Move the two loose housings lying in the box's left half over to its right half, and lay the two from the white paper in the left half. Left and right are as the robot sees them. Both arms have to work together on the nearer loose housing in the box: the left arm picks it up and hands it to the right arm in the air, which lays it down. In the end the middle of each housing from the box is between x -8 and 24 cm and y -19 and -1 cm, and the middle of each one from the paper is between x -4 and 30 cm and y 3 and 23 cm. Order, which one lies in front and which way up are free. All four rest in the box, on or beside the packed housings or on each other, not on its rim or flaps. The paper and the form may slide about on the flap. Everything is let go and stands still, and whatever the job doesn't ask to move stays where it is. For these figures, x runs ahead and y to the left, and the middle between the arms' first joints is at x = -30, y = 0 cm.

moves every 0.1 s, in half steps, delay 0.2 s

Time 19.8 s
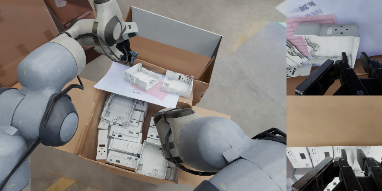C565 R521747298465593508474498403025e543584250 L482715393520597489420523555031e433616291

R506436502500504500500 L477538521501502508500
R506408502500506500500 L477540521501502508500
R506412494500506502500 L481538521500500506500
R495418492498516502500 L487528519
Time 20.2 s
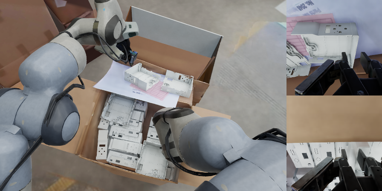C565 R522745300466594508473499404025e543584249 L482715393519598488420522556031e434618292

R488434493494526500500 L493514516
R474456502492536499500 L497500512
R462472508490542497500 L498492506
R455484515490546495500 L500490500
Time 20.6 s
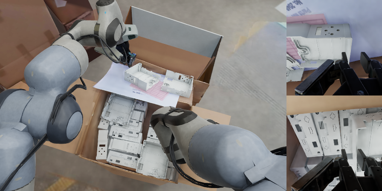C565 R521736304467594512464499407025e546579243 L480721395517598488420521556031e434622293

R452488527490548495500 L500492496
R450494535490550495500 L500496494
R452500539490550493500 L500498494
R453506541488552493500 L500498494
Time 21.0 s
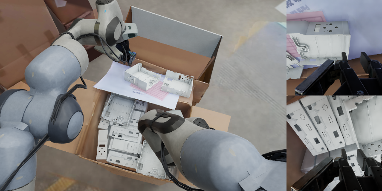C565 R515733306471595515443495418025e544579241 L480720397517598489420520557031e434623294

R455508541490552493500 L500498494
R457508543490552493505 L500498494
R461506543492552493505 L500498494
R461504545492552493505 L500498494
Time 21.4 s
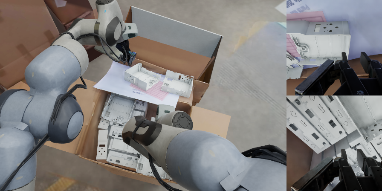C565 R507733312478596516423493436025e539581242 L480720397517598489420520556031e434623294

R459502543490552493500 L500498494
R457502541490550493500 L500498494
R457502543488550493500 L500498494
R459504543490552493500 L500498494
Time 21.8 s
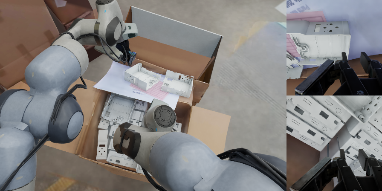C565 R500733318485597517409493459030e531584241 L480720397517598489420520556031e434623294

R461504545489552491500 L500498496
R463504546489552491500
R463502546489552489500
R478500535491536491500
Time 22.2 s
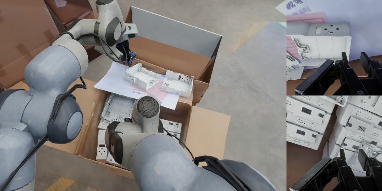C565 R492733324490598516402492484030e522588239 L480719396517598488420520556031e434622293

R482500533493534490500
R486498529493532490500 L500502504
R488494527491532491500 L500502504
R493492522493524490500 L500502504
